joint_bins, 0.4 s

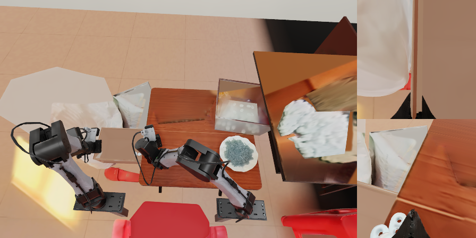R joints 64 137 77 24 42 23, 342 132 11, 87 24 -43, 29 -96 5, 0. L joints 30 109 31 11 19 23, 294 409 -66, 48 -12 -87, 1 -99 14, 3. Camera -119 -21 953, 51 1 -86, 5 -100 2

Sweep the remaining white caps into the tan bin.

133 128 162 90 132 130 0 128 128 128 128 128 128 0
